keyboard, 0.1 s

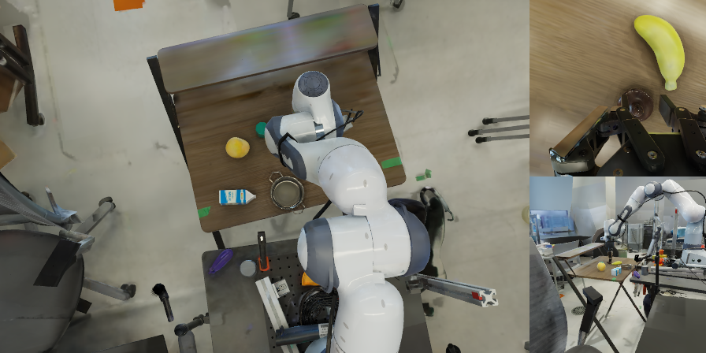R 105 1332 381, 0 100 -3, -83 -1 -55, 42. Camera 1367, -1 98 18, 100 1 0

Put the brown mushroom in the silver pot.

> x4
